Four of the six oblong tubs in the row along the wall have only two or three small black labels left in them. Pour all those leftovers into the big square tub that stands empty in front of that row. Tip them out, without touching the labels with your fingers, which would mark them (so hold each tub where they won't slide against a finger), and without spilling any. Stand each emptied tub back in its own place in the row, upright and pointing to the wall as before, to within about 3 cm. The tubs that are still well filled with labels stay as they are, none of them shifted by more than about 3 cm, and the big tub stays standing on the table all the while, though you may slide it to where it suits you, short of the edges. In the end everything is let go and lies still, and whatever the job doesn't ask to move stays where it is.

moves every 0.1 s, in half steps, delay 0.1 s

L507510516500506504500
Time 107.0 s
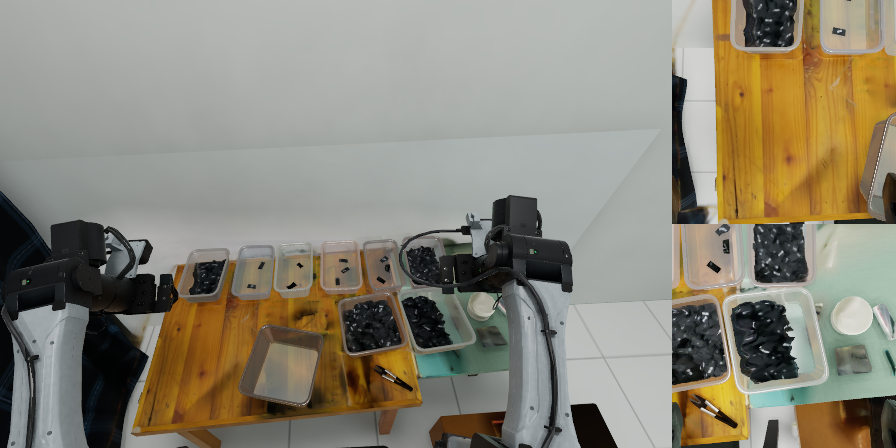C546 R559645347501588548600500499098 L402645341498589546600499505098

L512520531503514508500
L521536551503524512500
L526544564503530514500
L529548570503536516500
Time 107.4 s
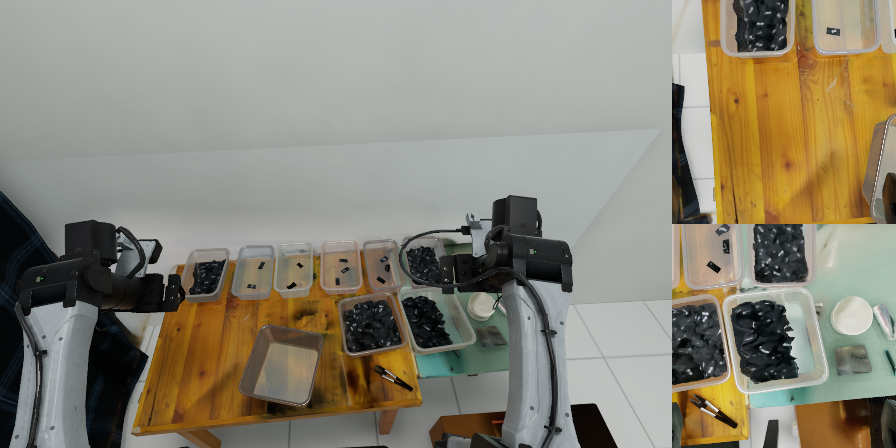C546 R559645347501588548600500499098 L405650346500589546600502497098

L531550572503540518500
L533552568501540518486
L536554564499542518486
L536558560497544516482
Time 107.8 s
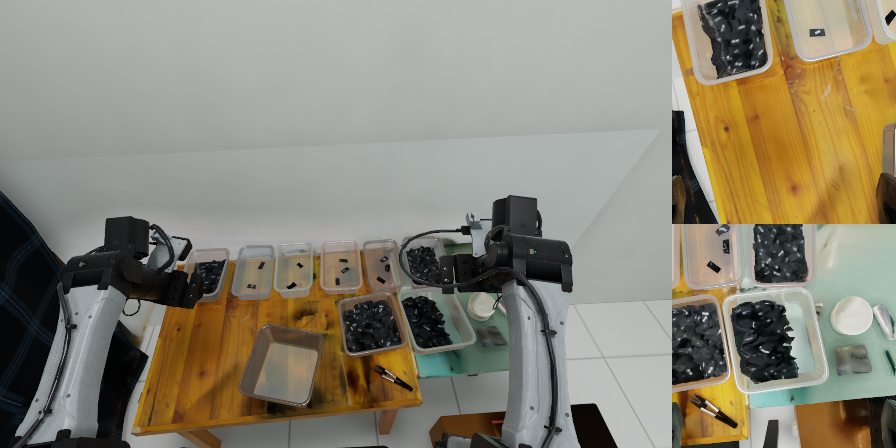C546 R559645347501588548600500499098 L410658354502590544598507480089

L536562556495544516489
L536564554493546518484
L540564551493550518489
L537566548491552519484
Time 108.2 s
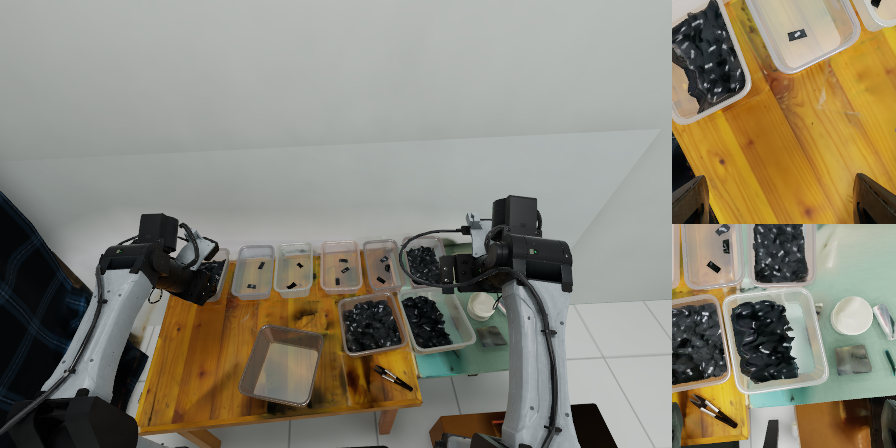C546 R559645347501588548600500499098 L416668362505592539591512459067

L537566544489554519490
L535564542489554519485
L533560540489554519489
L531548542491554519484
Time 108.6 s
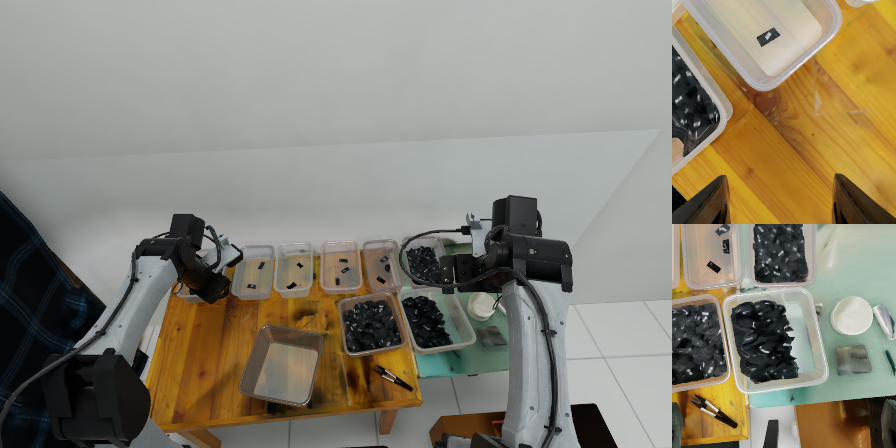C546 R559645347501588548600500499098 L421680368506595530577515437047

L529538542493556518489
L527534538493556516493
L524536532491556517500
L522536525489556517500
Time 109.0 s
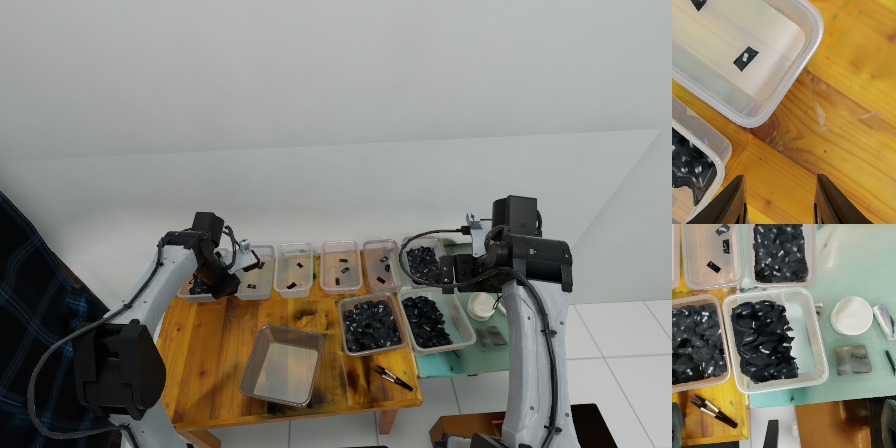C546 R559645347501588548600500499098 L426689374505597523555517418033

L519536519487556517500
L515524507487542513500
L512520503487538513500
L512518499487536513500
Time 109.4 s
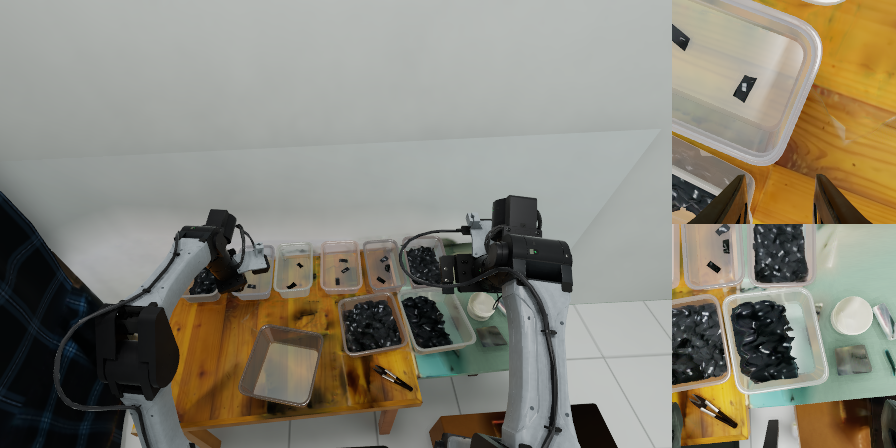C546 R559645347501588548600500499098 L428693379504598521537518409033

L512520497485534511500
L510522493485530509500
L509522491485528509500
L507520489485530511500
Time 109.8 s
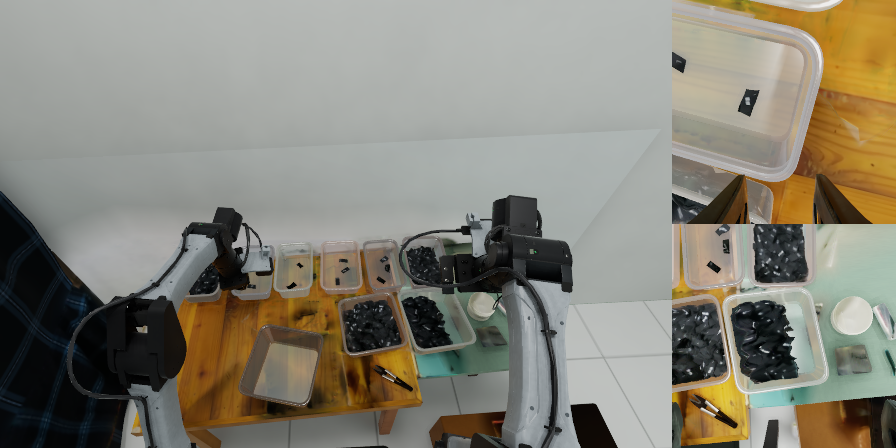C546 R559645347501588548600500499098 L429696381502598518522517404033

L509518491485532511500
L509520491483532511500
L507516487485524509500
L505512484486516507500
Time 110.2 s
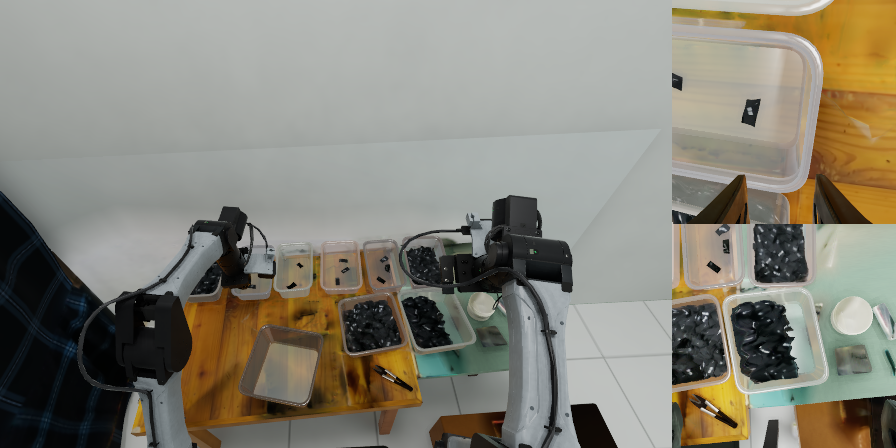C546 R559645347501588548600500499098 L430697383500599517509517402033

L503508478486510505500
L503506480486508503500
L503508480486506503500
L505506482488504503500
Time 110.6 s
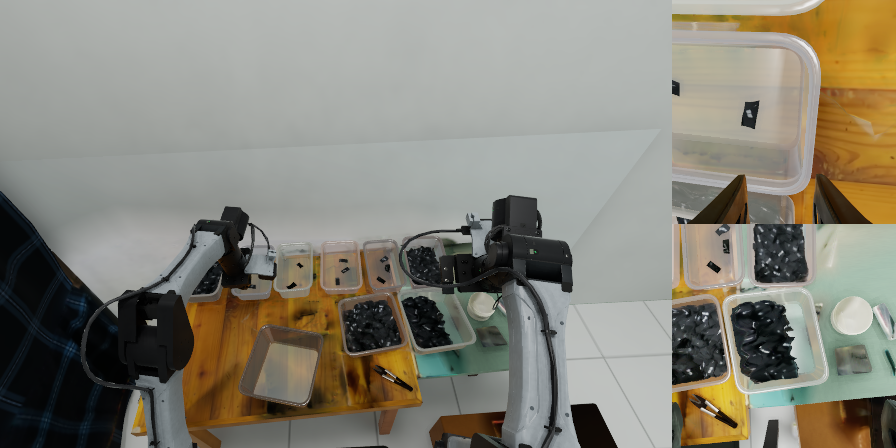C546 R559645347501588548600500499098 L430698383499599516507516401033

L503508482488504503500
L503506484492502501500
L499504490
L500502496
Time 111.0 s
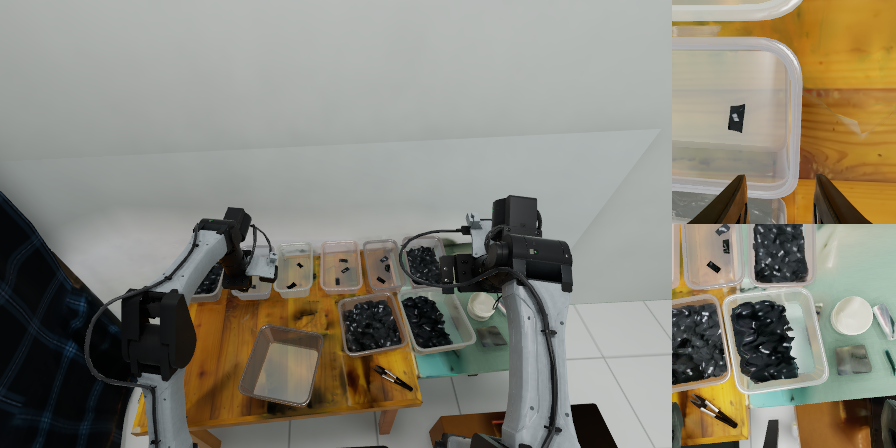C546 R559645347501588548600500499098 L431698381499599511504511401033

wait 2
L506514506502500500500
L515528511506500500500
L515546513
L513558515
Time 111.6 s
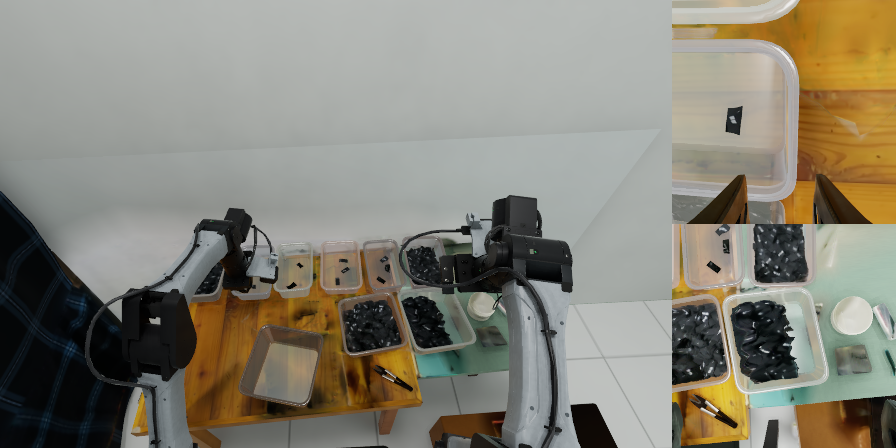C546 R559645347501588548600500499098 L432700381499599511504511401033

L507554520506498498500
L503538522508498497500
L501532518506498500500
L501528512
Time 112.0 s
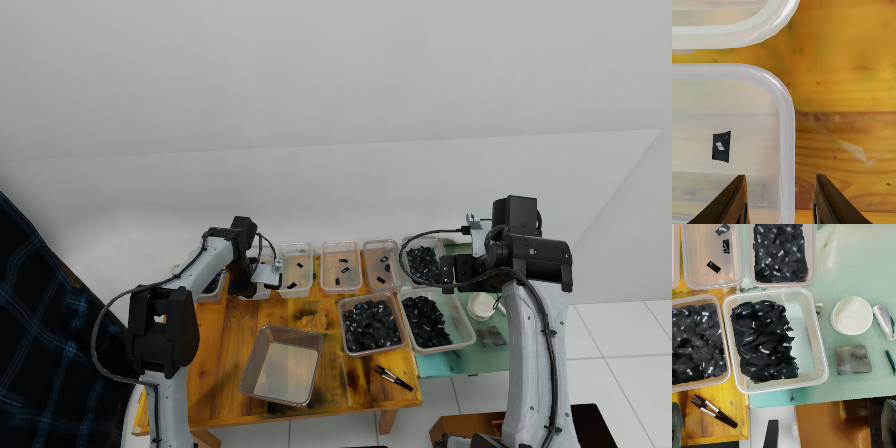C546 R559645347501588548600500499098 L433706381499599511503511401033

L501530508502496500500
L498534504
L498532506
L498532506
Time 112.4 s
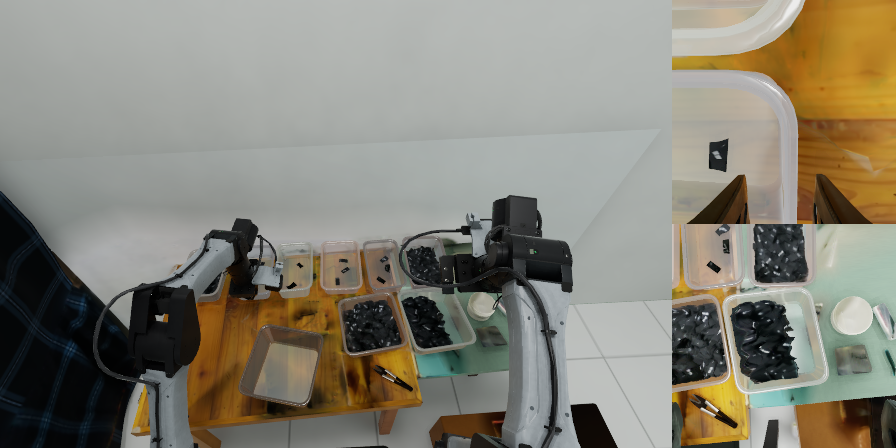C546 R559645347501588548600500499098 L433709381499599510503510401033

L498530506502498500500
L499524508
L498520506
L498516506
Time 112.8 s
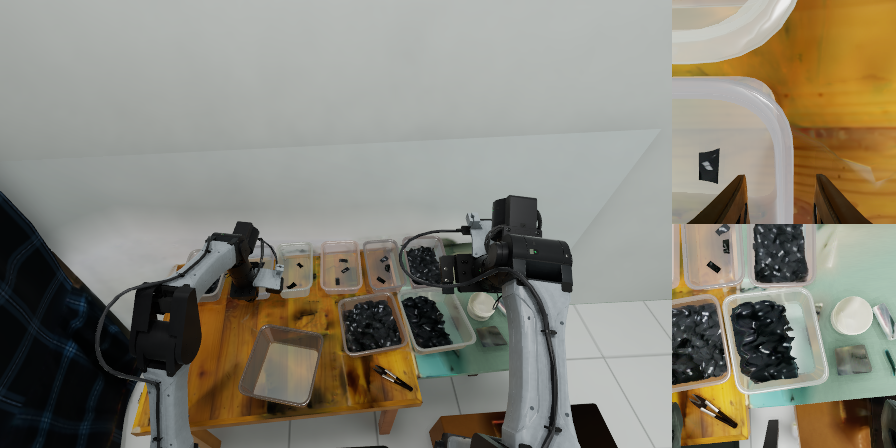C546 R559645347501588548600500499098 L433712381498600510503510401033

L498514506
L498512506
L500512506
L498510506
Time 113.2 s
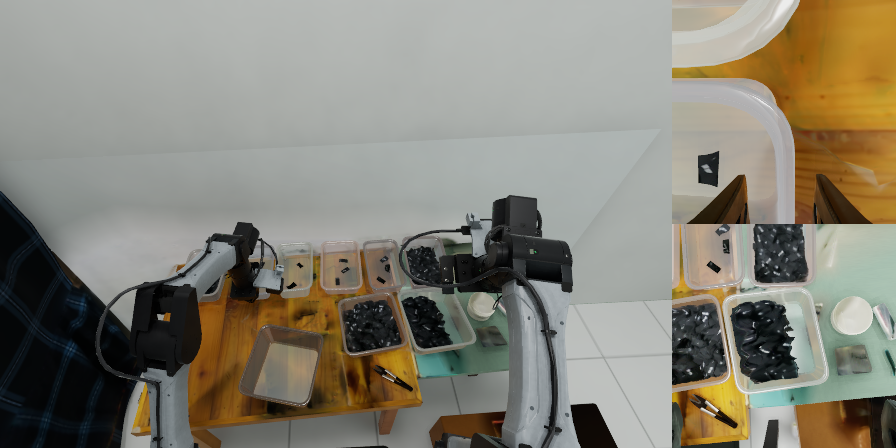C546 R559645347501588548600500499098 L433712381499599510503510401033

L498506504
L498504504
hold
hold
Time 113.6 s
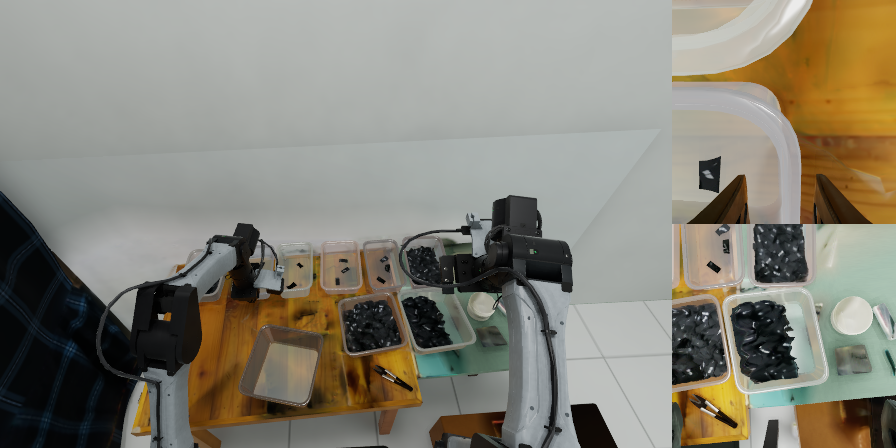C546 R559645347501588548600500499098 L433713382499599511503511401033

hold
L500500498500498500468
L500500498500498500468
L500500498498498500488
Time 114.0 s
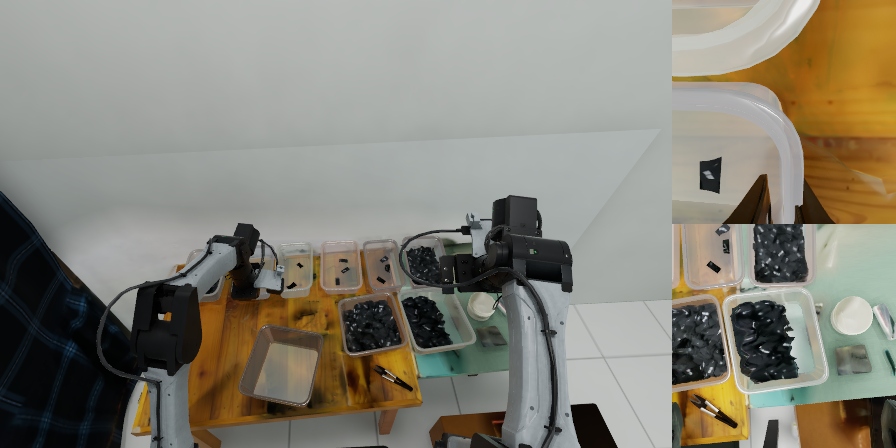C546 R559645347501588548600500499098 L433714382499599511504511401002

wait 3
L499486492
L497474486494500500499
L496454476488500501499
L494434466484500501499
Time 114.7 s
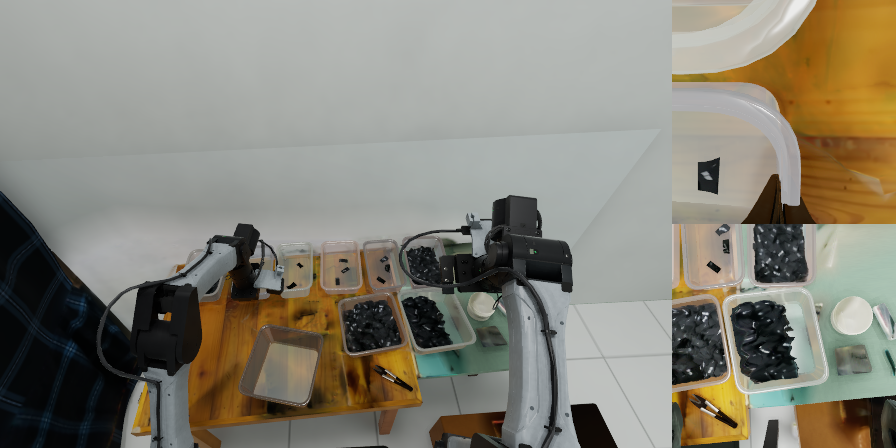C546 R559645347501588548600500499098 L433713381498600509504509400002

L499414482492502501499
L502406494500502500499
L502400506506502498499
L503396512510502497499
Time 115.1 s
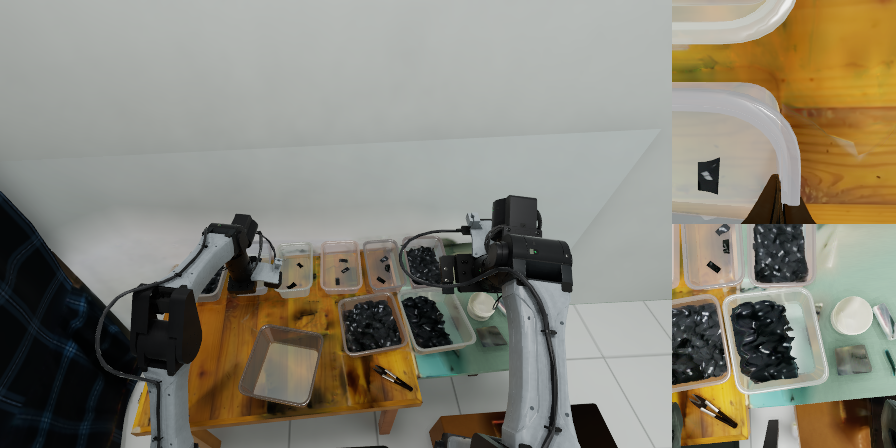C546 R559645347501588548600500499098 L433702381498600508504508400002

L502420506508502497499
L502448496
L499472486
L499476488
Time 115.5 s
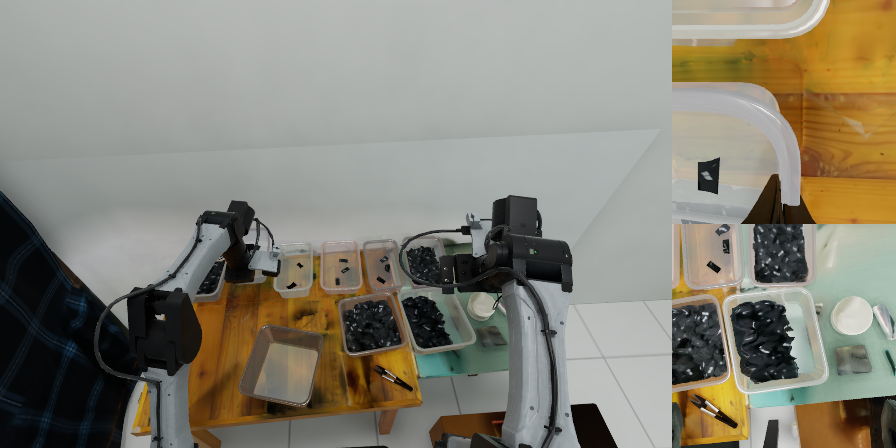C546 R559645347501588548600500499098 L433695383498599511504511401002

L502474494
L502474494
L502474496
L502474500
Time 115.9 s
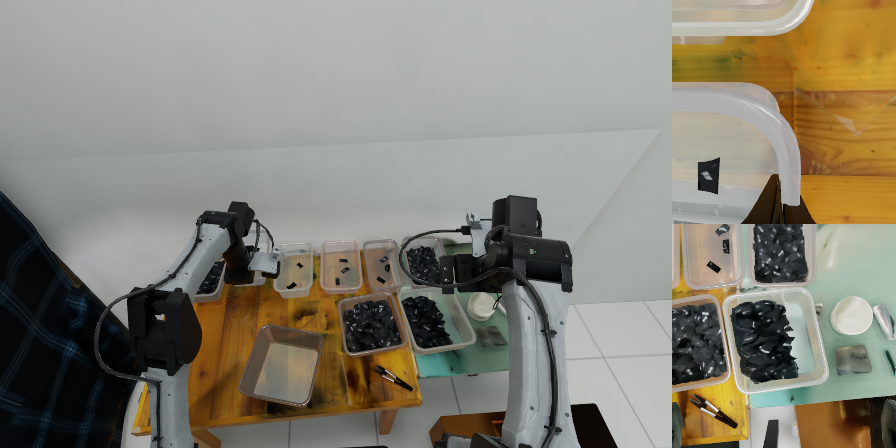C546 R559645347501588548600500499098 L433695382498600508504508400002

L502476502
L502476504
L502480504
L504486504
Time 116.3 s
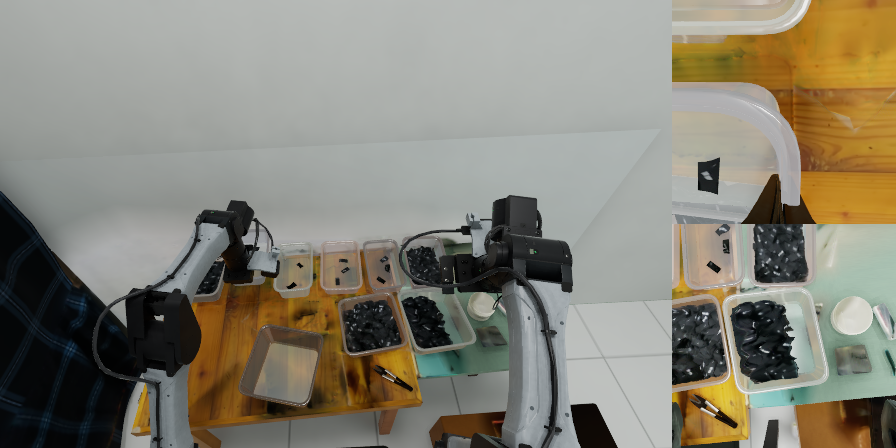C546 R559645347501588548600500499098 L433693382498600510504510401002

L504496502
hold
L500504500
L502504500
L502504500
L502504500
L502504498
L502504498
L500504500
L500504500
L500504500
L500504500
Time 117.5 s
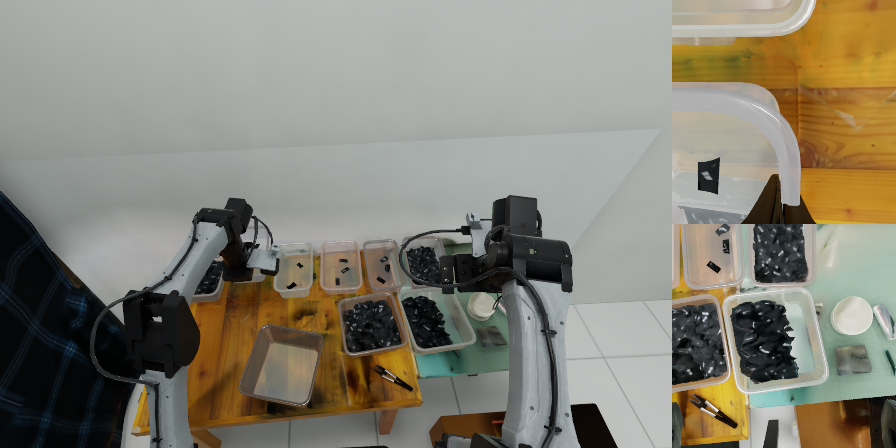C546 R559645347501588548600500499098 L433692382499599511504511401002

L500504500
L513494483496496494499
L528482468491492487499
L543472449486486477499
L558460436484482469499
L569452429484480463499
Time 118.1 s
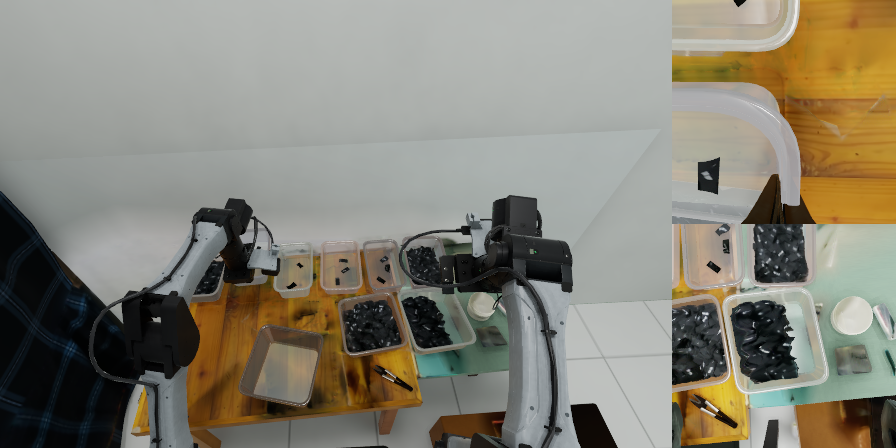C546 R559645347501588548600500499098 L437689378507599507508507401002

L575454425481478459499
L573458423479478459499
L571462423479478459499
L571460423479480461499
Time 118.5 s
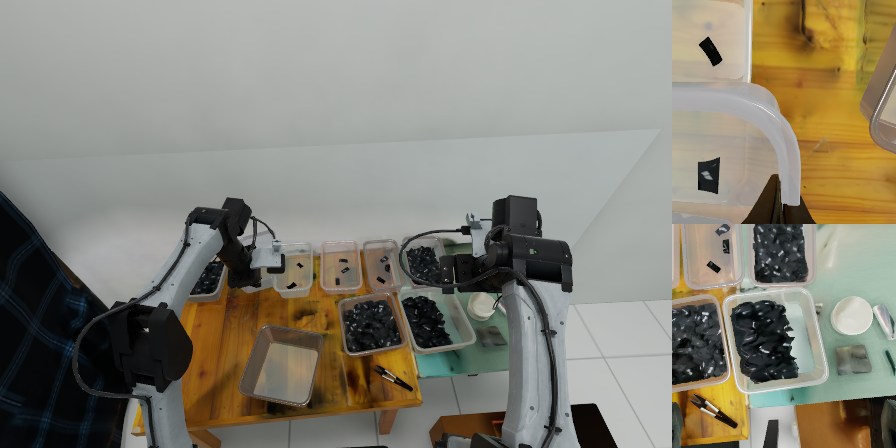C546 R559645347501588548600500499098 L446682369525597503517499402002

L571458425479480461499
L571456427481480461499
L571458427479480461499
L572456431481480459499
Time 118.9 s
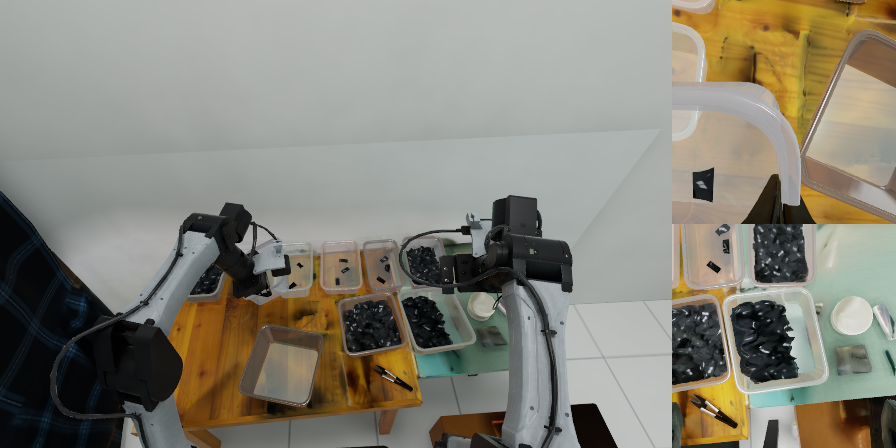C546 R559645347501588548600500499098 L455675358541591498524488404002

L574454439483480459499
L574452443483480457499
L575450447485478455499
L575446451485478451499
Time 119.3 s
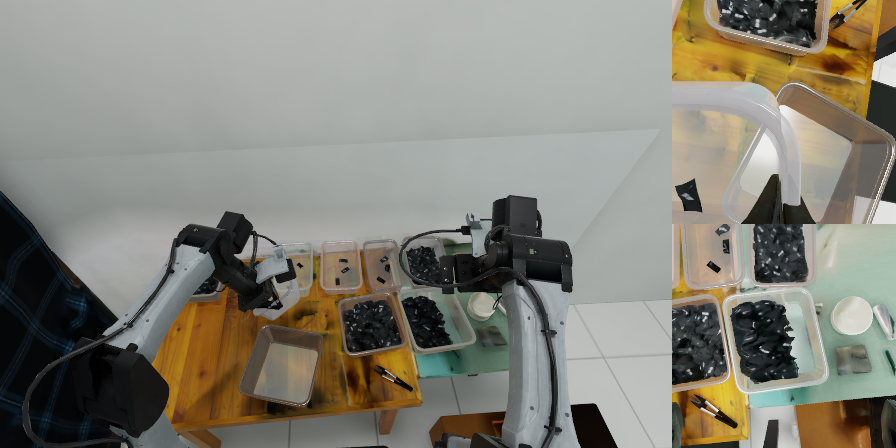C546 R559645347501588548600500499098 L464669347556583495529475408002

L575444455485478449499
L575438459484478445499
L575436459484478443499
L567432459484480441499
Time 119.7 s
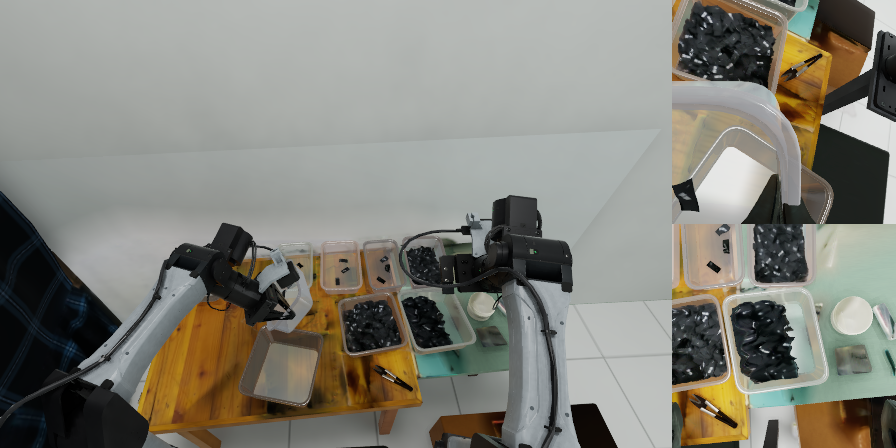C546 R559645347501588548600500499098 L472663338571570496532463413002

L564428462486482439499
L552426466486482439499
L544426467486484437499
L532430472486486439499
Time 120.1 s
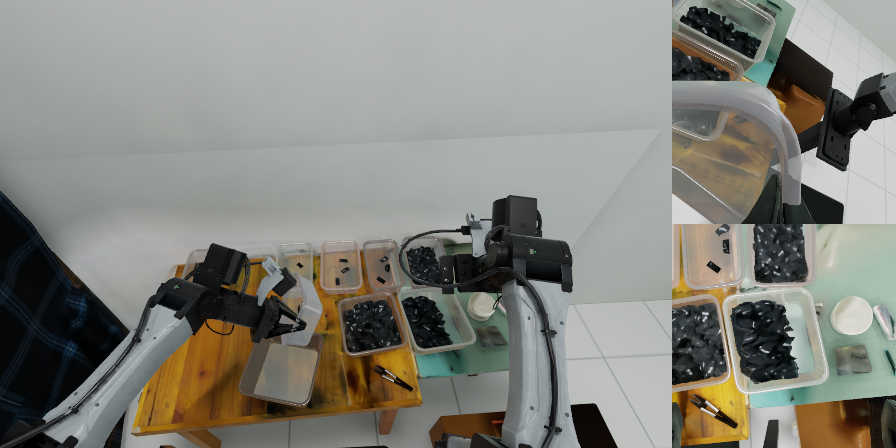C546 R559645347501588548600500499098 L478656329586550500530448420002

L522434472488488443499
L513438477492490444499
L505440478495492448499
L497442480495492450499
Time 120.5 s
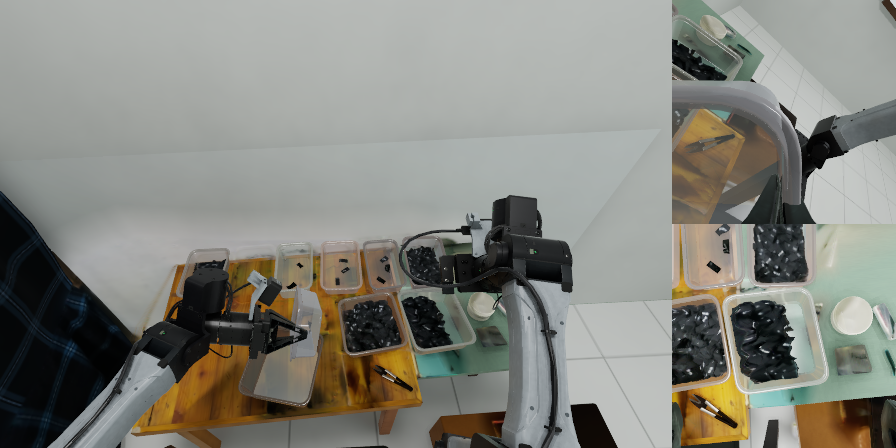C546 R559645347501588548600500499098 L479651323596528505523434429002

L491442485497492452499
L485446485499492454499
L477448489501490456499
L471448490501490456499
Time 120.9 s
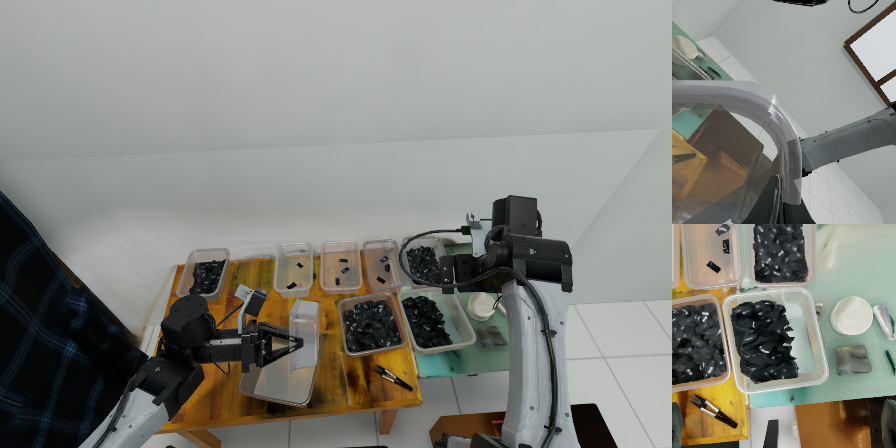C546 R559645347501588548600500499098 L477648318599508509512424436002

L467448488503490456499
L463450486503490458499
L459450485505490458499
L455460487503488460499
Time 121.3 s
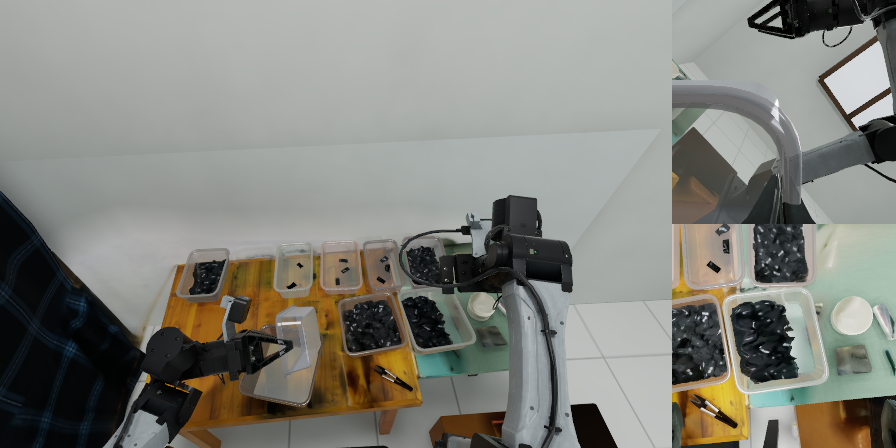C546 R559645347501588548600500499098 L473647317599493514503419441002

L453470489501488462499
L463474490502490470499
L468476494502490476499
L472480500503490480499
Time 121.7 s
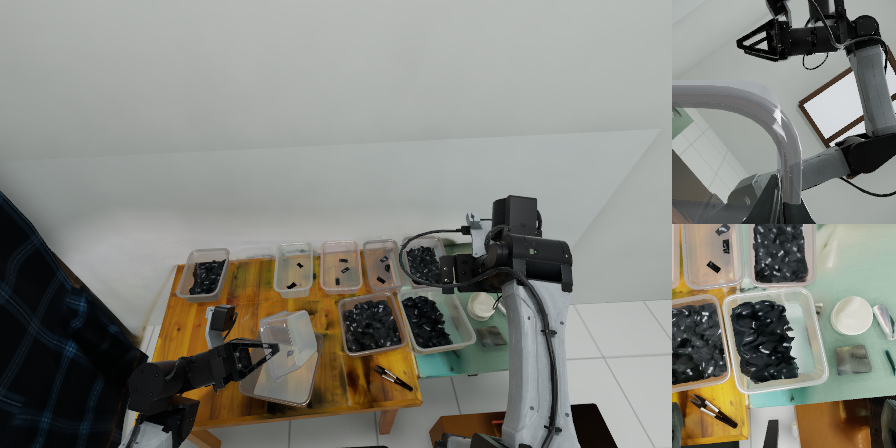C546 R559645347501588548600500499098 L467646315596479519493417444002

L472492506499488482499
L477496510497488484499
L479496509497488486499
L477496510499486486499
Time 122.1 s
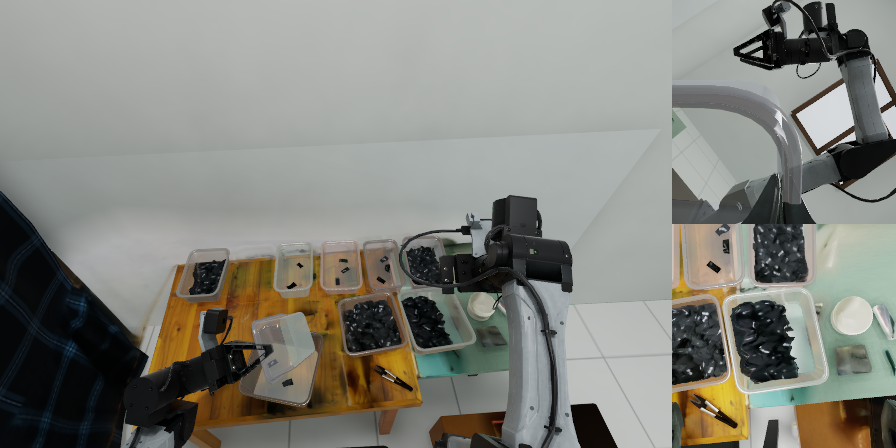C546 R559645347501588548600500499098 L465647315595477522491415447002

L477498512497486486499
L479496511499486486499
L485492511501488488499
L487490511503488488499
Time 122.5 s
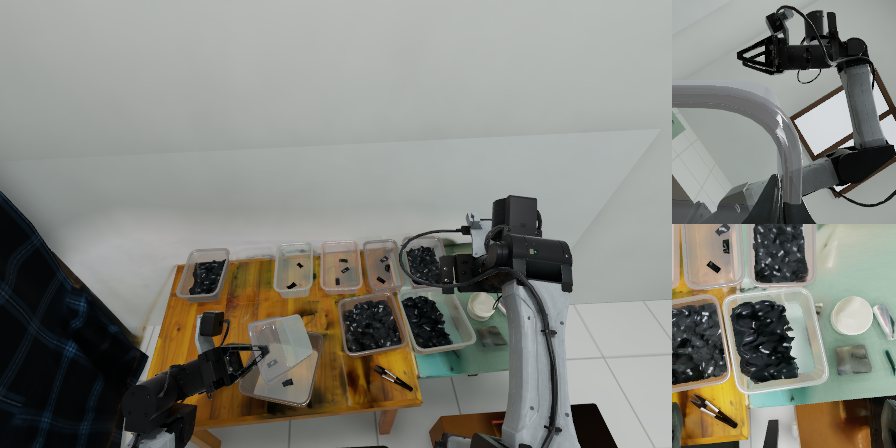C546 R559645347501588548600500499098 L463648315594475524490414450002

L487488511503488490499
L487490513503488490499
L487490513503488490499
L491490511503490492499
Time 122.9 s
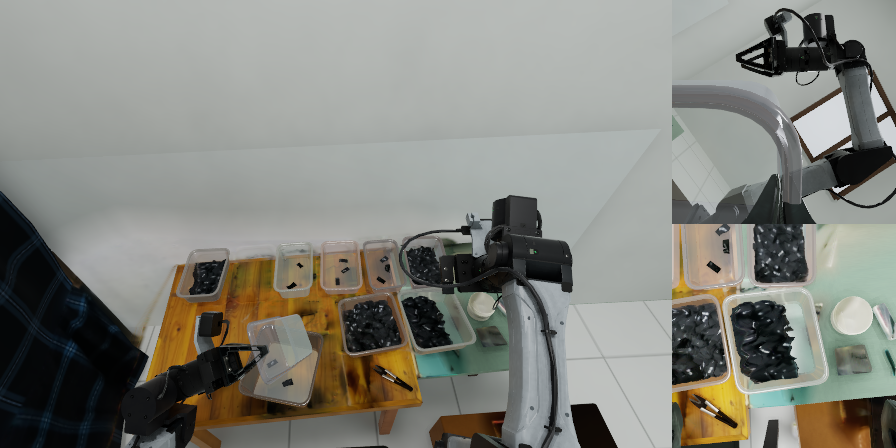C546 R559645347501588548600500499098 L462648316593474526490414449002

L492490507504492494499
L496490502504496496499
L498494500
hold
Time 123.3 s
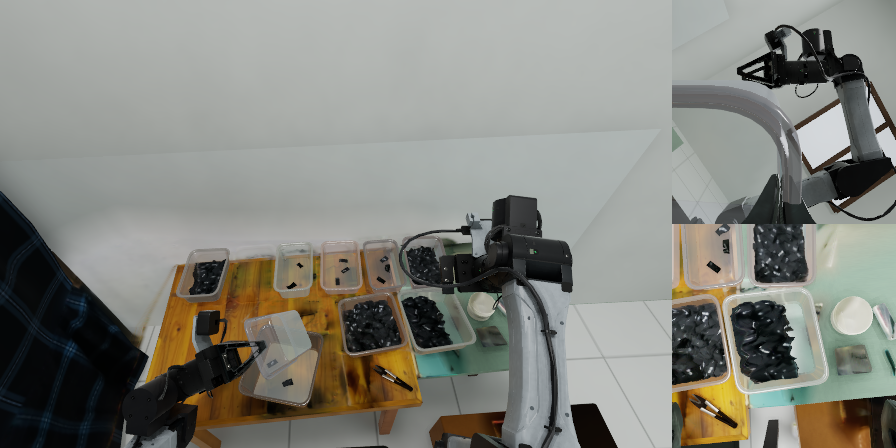C546 R559645347501588548600500499098 L461647317591471528489415448002

hold
hold
hold
hold
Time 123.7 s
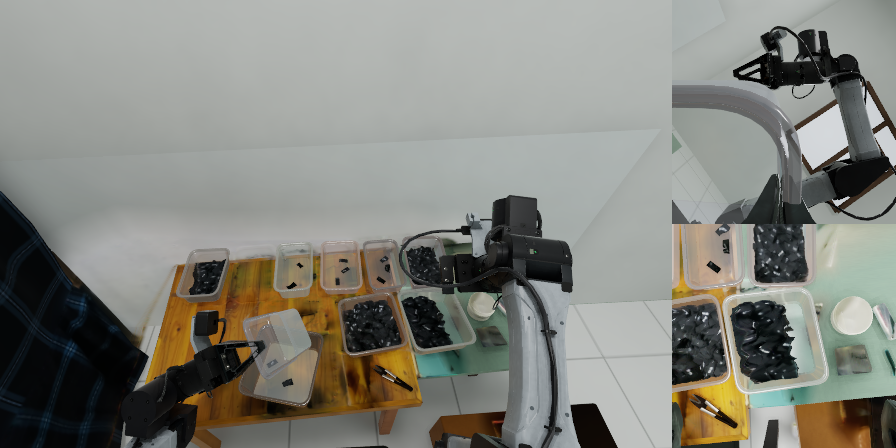C546 R559645347501588548600500499098 L461646317591470528489416448002

hold
L512516503499502510499
L523528509499504520499
L535540512500508528499
L542540505504512534499
L544536499507516538499
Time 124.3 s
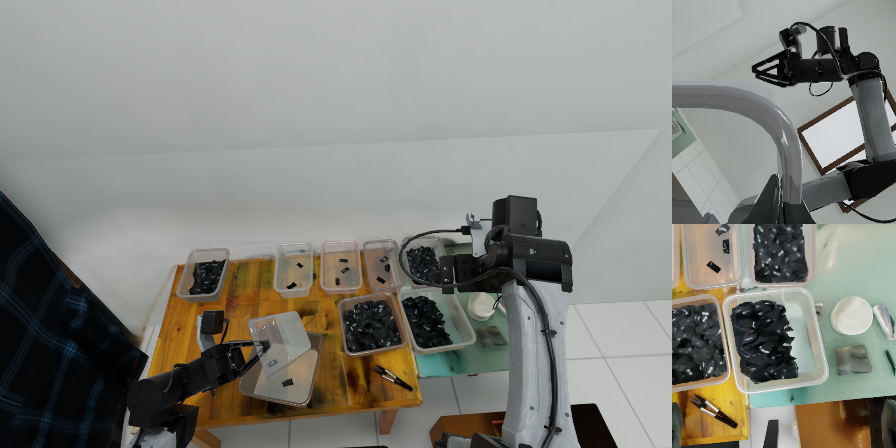C546 R559645347501588548600500499098 L464652319593479529496413450002

L542538493509518540499
L539536487511520539499
L539534481513524539499
L538526475517526539499
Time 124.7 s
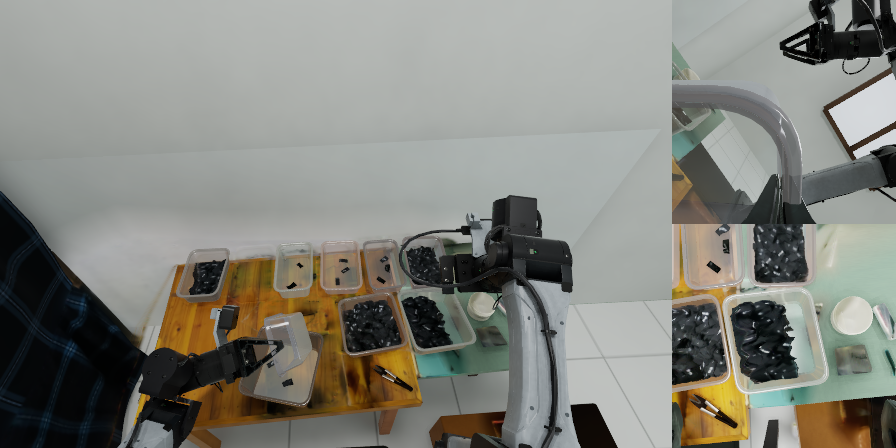C546 R559645347501588548600500499098 L469657321597495525509415448002

L536516470519528539499
L532512468520530537499
L528514468518532537499
L524518470517532539499
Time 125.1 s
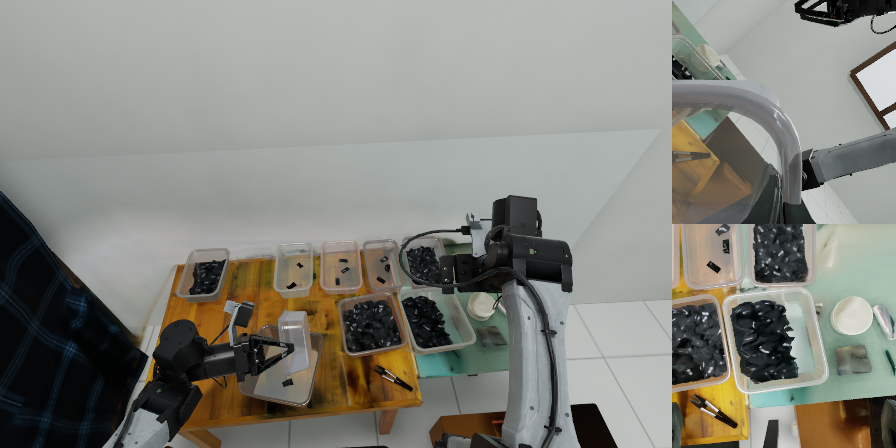C546 R559645347501588548600500499098 L474658320598511517519423440002

L520516469517532539499
L514516469519534541499
L508516471519534541499
L501518478519534543499
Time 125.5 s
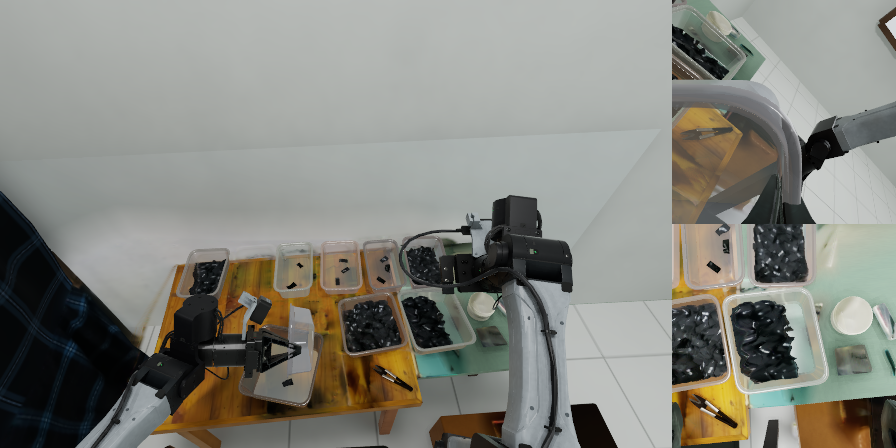C546 R559645347501588548600500499098 L476660320595530508527432432002

L495518478519536545499
L489516487519538545499
L485514493519540545499
L478516501519540545499
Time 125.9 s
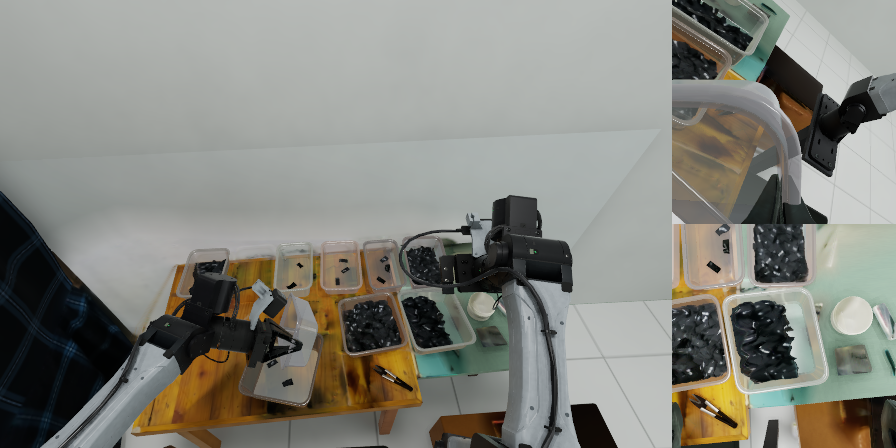C546 R559645347501588548600500499098 L475663324586552501533447422002

L472516508519540545499
L465516520519538545499
L460518529517536543499
L452520537515532541499
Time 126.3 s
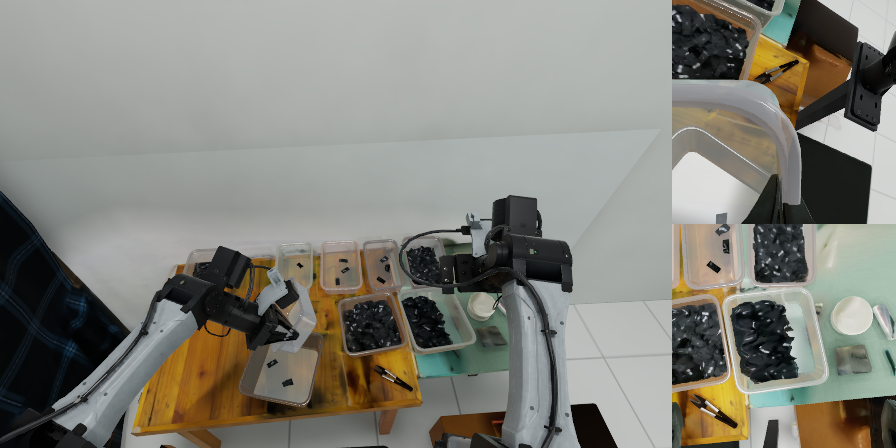C546 R559645347501588548600500499098 L472666332570571497531465412002

L449520542511528537499
L447520542508526536499
L449520543508526534499
L447520542508526534499
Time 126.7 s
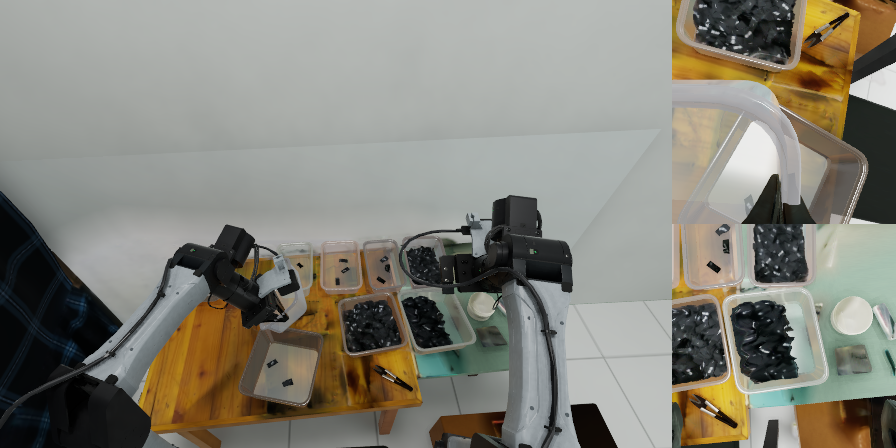C546 R559645347501588548600500499098 L465670342556583498529478407002

L447522542506524532499
L447522542504522532499
L447522542504522530499
L447524542504522530499
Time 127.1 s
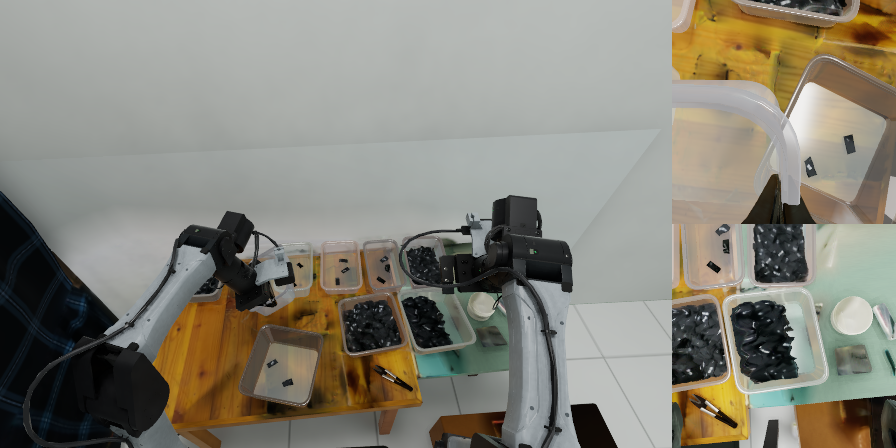C546 R559645347501588548600500499098 L457674354541591502525491403002

L447524542504522530499
L445524544504520532499
L447524546504520532499
L445524546504520532499
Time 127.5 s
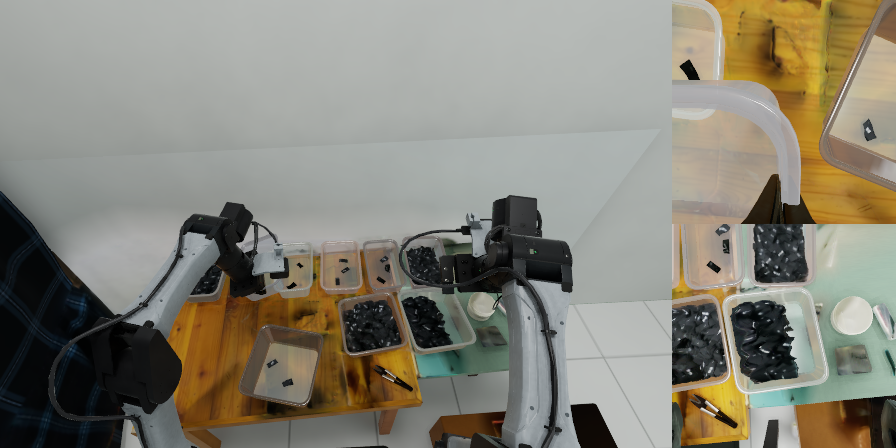C546 R559645347501588548600500499098 L448679364525597506519502402002

L447526548504520532499
L449528551504520532499
L452530555506520530499
L460530565510516523499
